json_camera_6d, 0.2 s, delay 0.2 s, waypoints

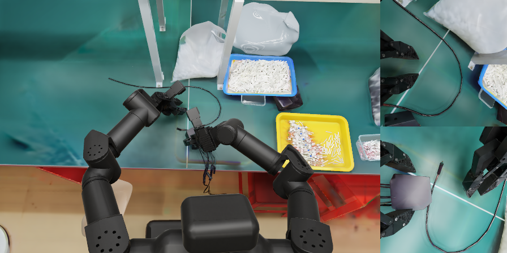R 31 47 1311, -16 3 99, 91 -39 16, 79. L -39 -92 1350, 46 0 89, 54 79 -28, 35. Camera 1277, 1 -34 -94
{"right": {"position": [0.031, 0.047, 1.311], "rotation": [-0.387, -0.921, -0.038, 0.908, -0.388, 0.157], "gripper": 0.079}, "left": {"position": [-0.039, -0.092, 1.350], "rotation": [0.701, -0.613, -0.366, 0.543, 0.790, -0.284], "gripper": 0.035}}

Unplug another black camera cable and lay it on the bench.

{"right": {"position": [0.031, 0.047, 1.311], "rotation": [-0.383, -0.923, -0.034, 0.909, -0.383, 0.166], "gripper": 0.060}, "left": {"position": [-0.088, -0.049, 1.229], "rotation": [0.561, -0.702, -0.439, 0.689, 0.690, -0.224], "gripper": 0.028}}
